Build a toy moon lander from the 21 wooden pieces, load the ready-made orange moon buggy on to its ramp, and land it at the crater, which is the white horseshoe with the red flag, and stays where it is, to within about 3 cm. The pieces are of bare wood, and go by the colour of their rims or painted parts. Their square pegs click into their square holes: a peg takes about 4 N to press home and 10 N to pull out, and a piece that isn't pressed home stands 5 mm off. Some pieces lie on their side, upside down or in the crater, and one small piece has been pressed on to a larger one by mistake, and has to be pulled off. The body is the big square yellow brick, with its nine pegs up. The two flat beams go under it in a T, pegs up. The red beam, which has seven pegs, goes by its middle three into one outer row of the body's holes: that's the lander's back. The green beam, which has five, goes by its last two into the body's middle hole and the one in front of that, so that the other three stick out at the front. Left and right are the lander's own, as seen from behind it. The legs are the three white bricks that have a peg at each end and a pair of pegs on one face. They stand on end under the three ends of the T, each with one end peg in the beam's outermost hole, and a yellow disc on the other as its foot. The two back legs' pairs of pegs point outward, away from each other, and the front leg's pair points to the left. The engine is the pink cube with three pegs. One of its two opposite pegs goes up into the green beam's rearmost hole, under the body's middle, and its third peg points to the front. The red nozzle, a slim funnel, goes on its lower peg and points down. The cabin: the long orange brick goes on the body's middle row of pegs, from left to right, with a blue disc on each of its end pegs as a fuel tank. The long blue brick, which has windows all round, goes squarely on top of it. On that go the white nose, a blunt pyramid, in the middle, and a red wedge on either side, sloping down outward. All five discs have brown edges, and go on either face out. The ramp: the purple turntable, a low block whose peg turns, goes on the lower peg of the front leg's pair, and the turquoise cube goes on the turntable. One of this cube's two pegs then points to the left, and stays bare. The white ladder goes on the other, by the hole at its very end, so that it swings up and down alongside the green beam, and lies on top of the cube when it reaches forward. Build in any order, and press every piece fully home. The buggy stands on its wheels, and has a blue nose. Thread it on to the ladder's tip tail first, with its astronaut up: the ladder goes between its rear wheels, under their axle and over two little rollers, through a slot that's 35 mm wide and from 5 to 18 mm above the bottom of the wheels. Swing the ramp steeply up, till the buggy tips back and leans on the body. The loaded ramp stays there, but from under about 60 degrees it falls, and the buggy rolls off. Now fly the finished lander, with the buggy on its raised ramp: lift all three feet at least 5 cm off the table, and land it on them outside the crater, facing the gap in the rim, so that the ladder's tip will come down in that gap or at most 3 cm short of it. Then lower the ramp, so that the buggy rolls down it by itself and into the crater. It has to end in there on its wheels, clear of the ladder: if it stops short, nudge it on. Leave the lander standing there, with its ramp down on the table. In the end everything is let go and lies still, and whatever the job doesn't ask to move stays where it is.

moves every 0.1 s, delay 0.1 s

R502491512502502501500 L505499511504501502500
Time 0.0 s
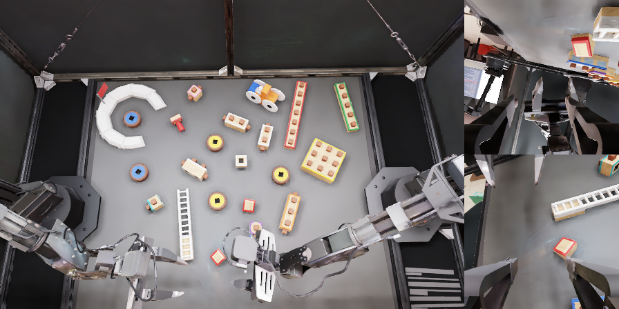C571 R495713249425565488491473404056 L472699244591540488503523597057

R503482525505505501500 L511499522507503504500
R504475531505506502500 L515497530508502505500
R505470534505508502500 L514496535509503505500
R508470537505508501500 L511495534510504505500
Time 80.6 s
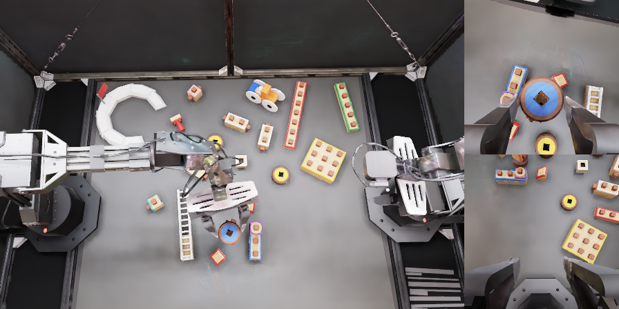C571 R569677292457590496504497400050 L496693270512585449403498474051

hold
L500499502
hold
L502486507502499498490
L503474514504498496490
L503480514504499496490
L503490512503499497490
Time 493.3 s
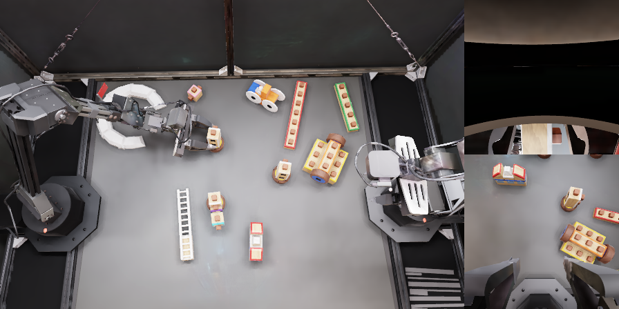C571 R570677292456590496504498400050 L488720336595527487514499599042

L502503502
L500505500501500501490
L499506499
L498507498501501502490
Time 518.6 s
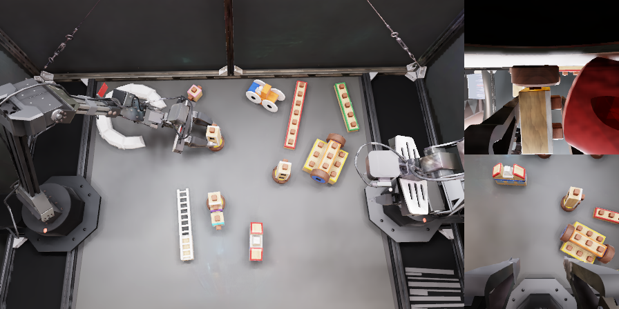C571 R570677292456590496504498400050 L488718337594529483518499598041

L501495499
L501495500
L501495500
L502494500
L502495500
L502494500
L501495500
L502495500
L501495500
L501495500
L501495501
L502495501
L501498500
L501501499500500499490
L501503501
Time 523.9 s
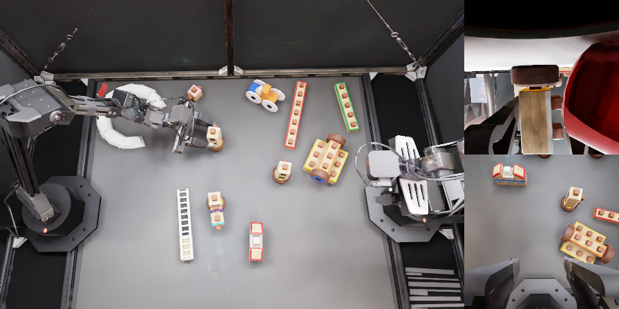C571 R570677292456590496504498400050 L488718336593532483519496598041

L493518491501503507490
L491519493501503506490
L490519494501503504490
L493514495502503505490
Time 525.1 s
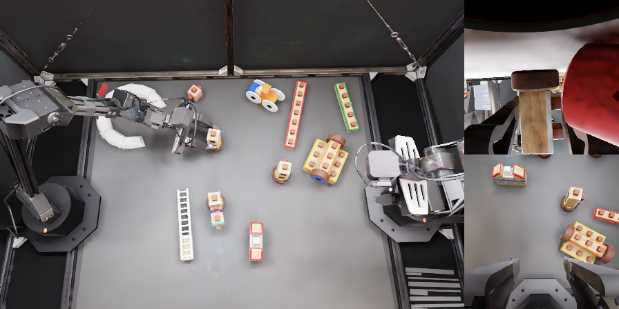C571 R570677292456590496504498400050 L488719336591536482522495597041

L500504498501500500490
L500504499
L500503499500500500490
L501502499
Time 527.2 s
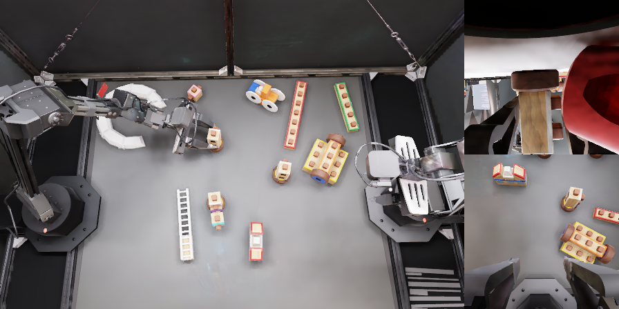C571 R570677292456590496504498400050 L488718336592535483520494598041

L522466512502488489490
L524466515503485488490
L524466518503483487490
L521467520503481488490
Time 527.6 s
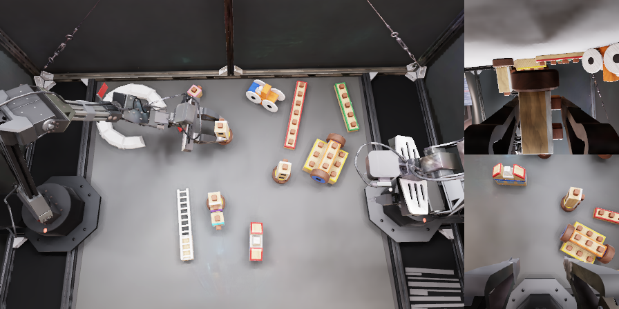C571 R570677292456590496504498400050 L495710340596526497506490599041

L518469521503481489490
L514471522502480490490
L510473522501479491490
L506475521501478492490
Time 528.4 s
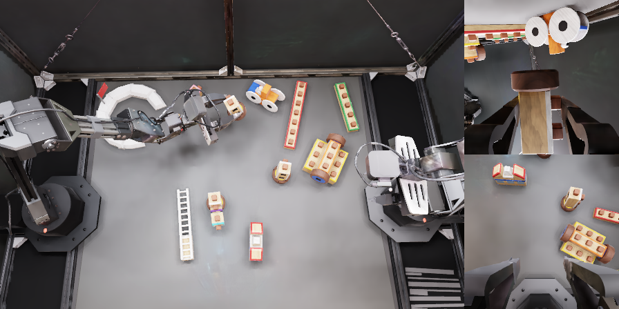C571 R570677292456590496504498400050 L501700353590511542459489591041

L489492514496478499490
L485497511495479501490
L483502507494480502490
L481506503493481503490
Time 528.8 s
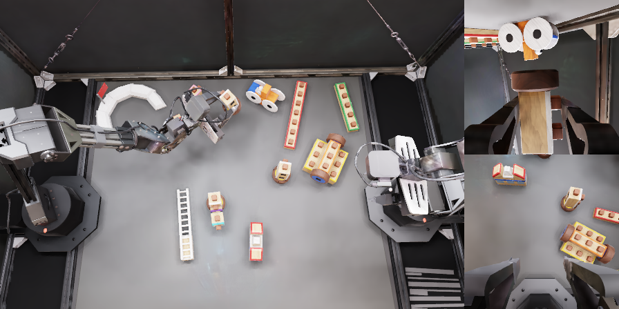C571 R570677292456590496504498400050 L496701359574516566435492575041

L479509500492481504490
L479511496492482505490
L479513492491484505490
L485508493494489503490
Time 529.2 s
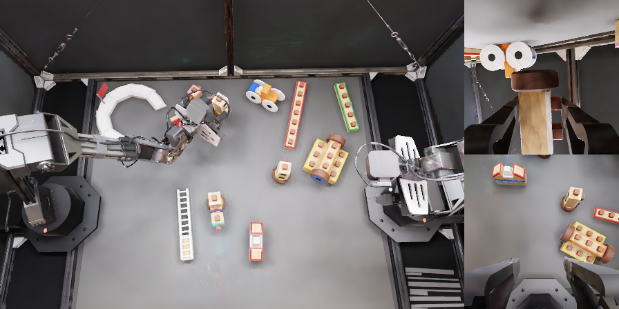C571 R570677292456590496504498400050 L489707358556528578420494559041

L491506496496493500490
L494508498498496500490
L495508499499497501490
L497510497
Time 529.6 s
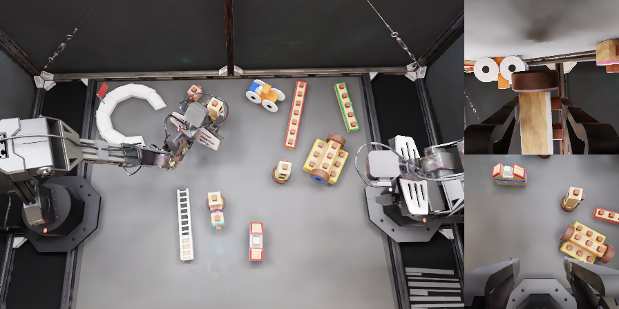C571 R570677292456590496504498400050 L486711357548533581415495552041

L498508497
L498506498500500500490
L498507498499499500490
L499506498
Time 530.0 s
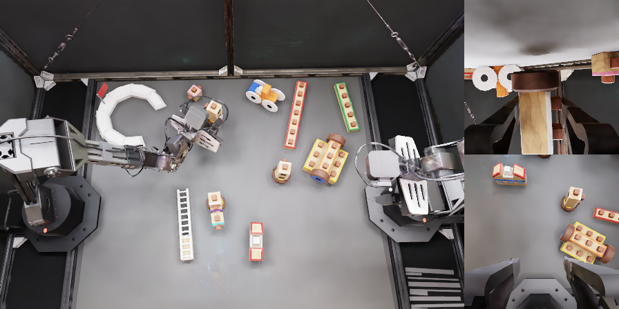C571 R570677292456590496504498400050 L485714356546535581414494551041

L500506497500500500490
L500502498
hold
L501498499
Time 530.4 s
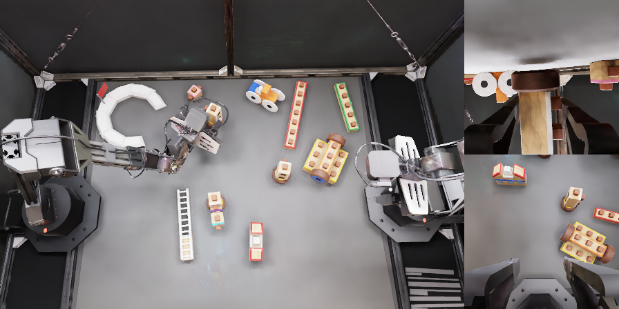C571 R570677292456590496504498400050 L484717356545536582414494550041

L501497499
L501498499
L501497499
L501496499
L501497499
L501497499
L500497500
L500497500
L501496500
L501496499
L501497500
L501497499
L502499499
L502499500
L503500499501501498490
L503499500502501498490
L504499501502500497490
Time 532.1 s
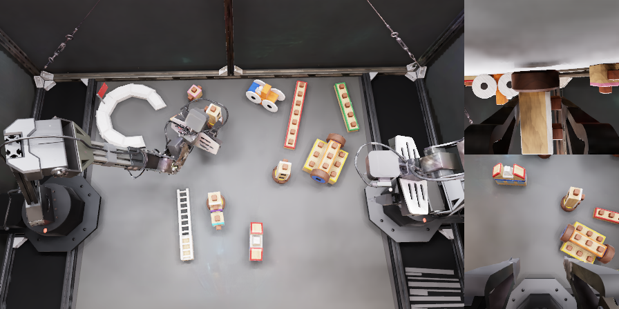C571 R570677292456590496504498400050 L484718356545536582414494550041

L504498502502500497490
L504497501
L504495501
L504494501
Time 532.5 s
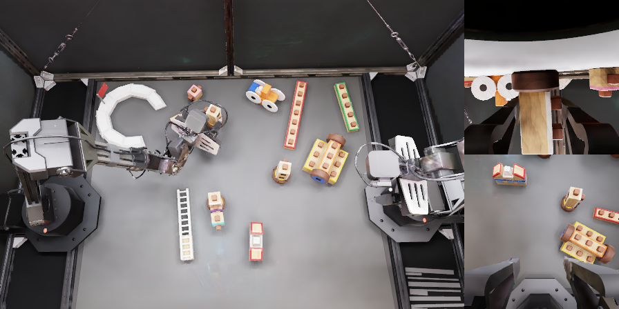C571 R570677292456590496504498400051 L484719356545535582413494550041

L505493500
L504494501
L505493501
L504493501
L504495500
L504494501
L504494501
L504493501
L504493501
L505493501
L505493501
L504495500
L504495500
L504494501
L504495500
L504495500
L503494501
L504494500
L503495501
L504495500
L503495501
L504494500
L503496500
L503495501
L503491501
L502489500
L501488500501500497516
L502490499501501498516
L502492499501501498514
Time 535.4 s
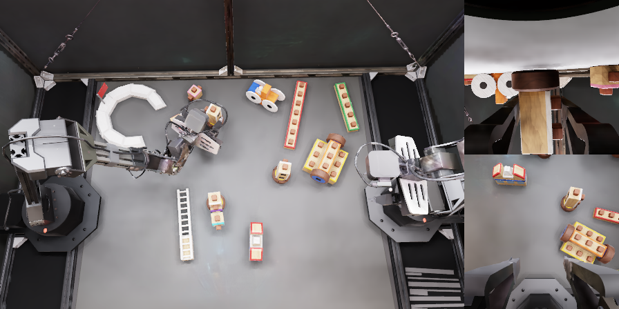C571 R570677292456590496504498400051 L484718356545534582413495550048

L501493499
L500493500
L501494500
L501494499
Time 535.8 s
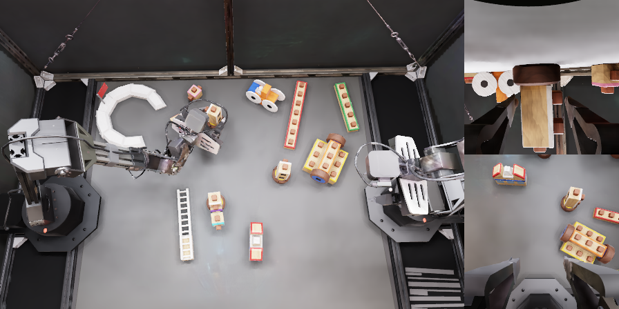C571 R570677292456590496504498400051 L485718356546534582414495550056

L500494500
L500494500
L496491493
L493489485500500499500
L489478479
L488469477
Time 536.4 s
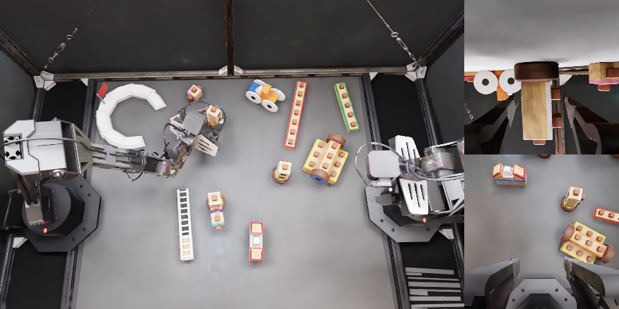C571 R570677292456590496504498400051 L483716353546534582413496550056

L490461482
L493458486499501499500
L500457494497501497500
L506459498495502494500
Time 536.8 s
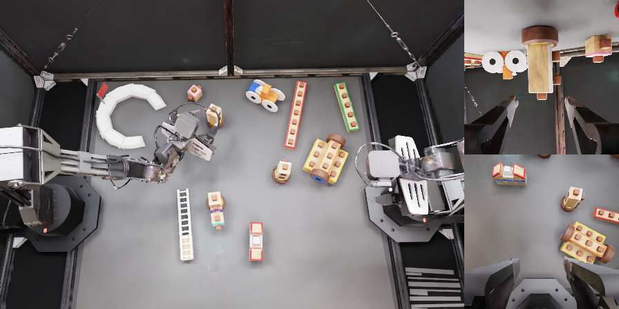C571 R570677292456590496504498400051 L481704347547534582414497551056

L516467497492504491500
L523472498491506489500
L525481498488507489500
L527486498487507488500
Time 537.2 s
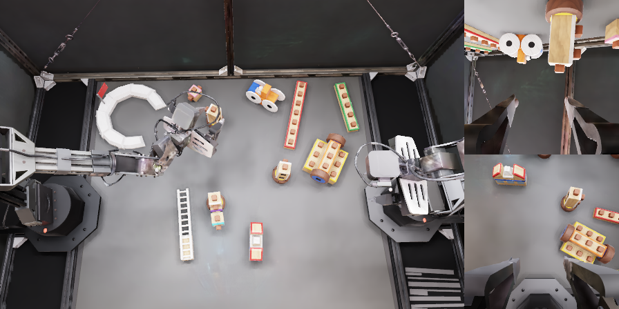C571 R570677292456590496504498400051 L485695345553537576417507555056

L528491497485508489500
L527496498484508490500
L525497497483508492500
L523497496483507493500
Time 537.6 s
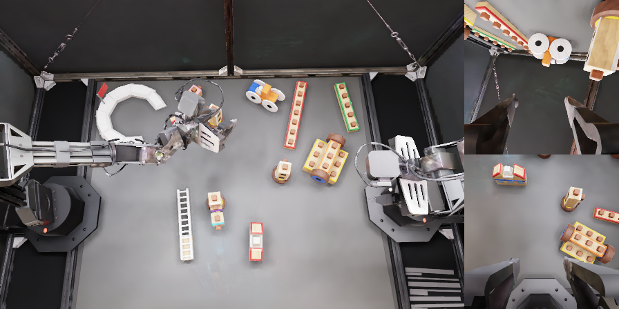C571 R570677292456590496504498400051 L495694343566543561425532558056

L520495497483506494500
L519496497483507495500
L515496498482506496500
L511497499482506499500
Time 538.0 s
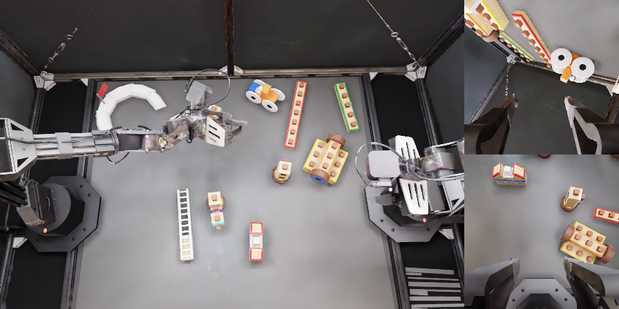C571 R570677292456590496504498400051 L502693340574549545433551554056

L507496500482504501500
L505496500481503502500
L499499502481501504500
L496499503482501506500
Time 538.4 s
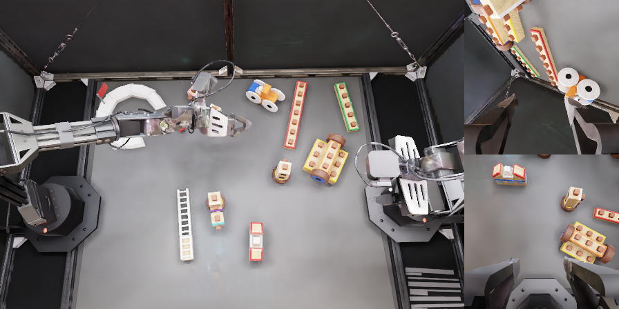C571 R570677292456590496504498400051 L504694339576559528435563542056

L490500506484500508500
L488499507484499508500
L484501510485497510500
L481501512485495511500
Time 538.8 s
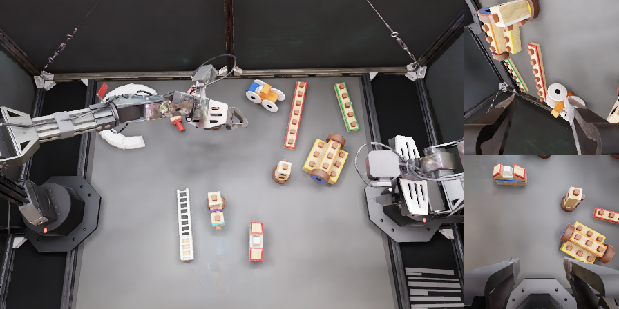C571 R570677292456590496504498400051 L501695339570570514429565527056

L478500514486493512500
L476500515487493513500
L474500517489492513500
L472499517490491514500
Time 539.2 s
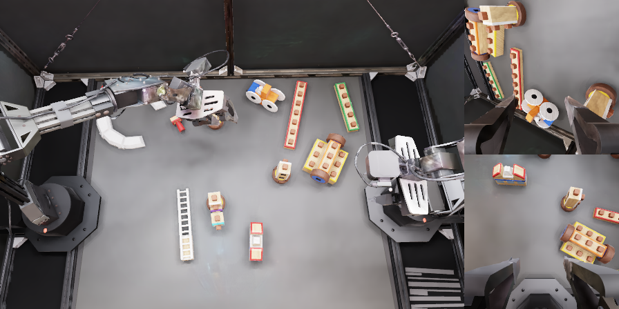C571 R570677292456590496504498400051 L494697340560580505420559511056

L470499518490489514500
L470497518492489514500
L469496518493488514500
L467496519493487515500
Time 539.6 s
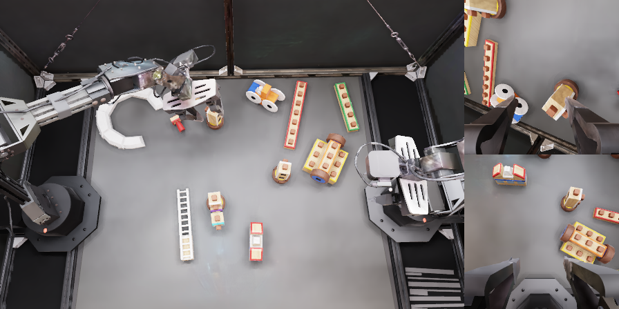C571 R570677292456590496504498400051 L484698344545589499411545493056

L467496518494487515500
L466495519495486514500
L466494518496486514500
L466493518496485514500
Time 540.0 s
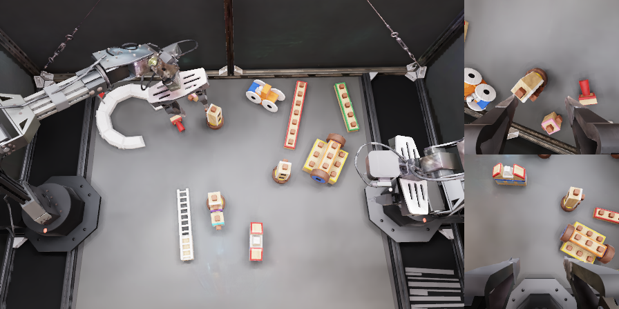C571 R570677292456590496504498400051 L471697349526596496407524473056

L466495518497485514500
L467496517497486513500
L469506514498487512500
L472513511498488511500
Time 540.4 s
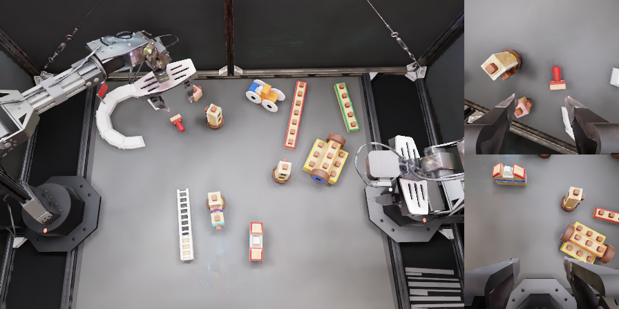C571 R570677292456590496504498400051 L460697353511599494410507457056

L480524509499492508500
L485532505499495505500
L491531503499497503500
L493527503500498502500
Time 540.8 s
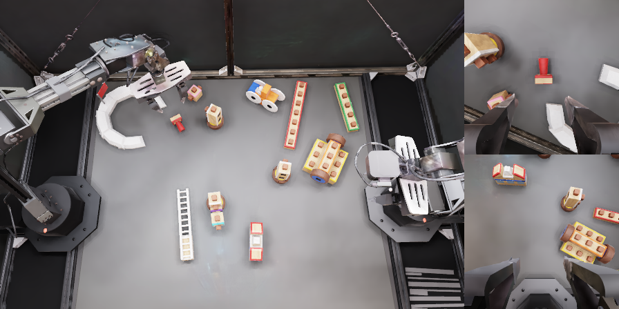C571 R570677292456590496504498400051 L455704355504600493413500450056

L494523502
L495519502
L495515502
L496512502
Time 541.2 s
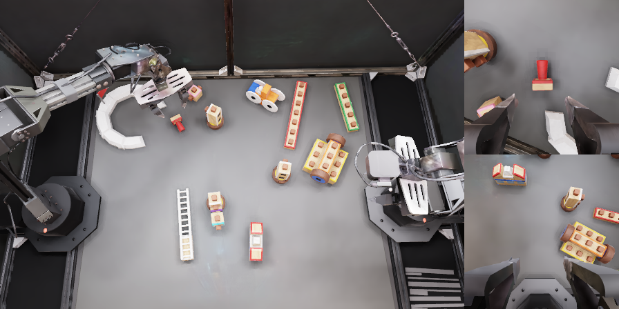C571 R570677292456590496504498400051 L454712355503600493414499450056

L495510502
L495510502
L495510502
L495510501
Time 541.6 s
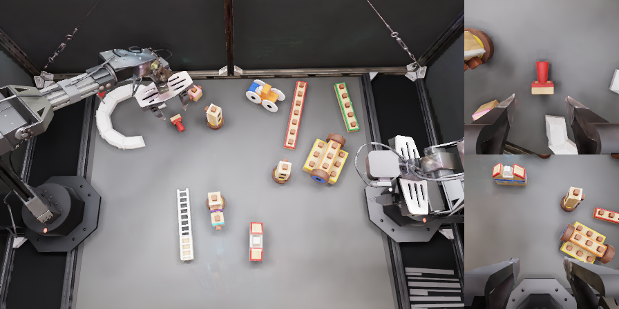C571 R570677292456590496504498400051 L454715355503600493414499449056

L495507502
L495504501
L496502501
L495502502
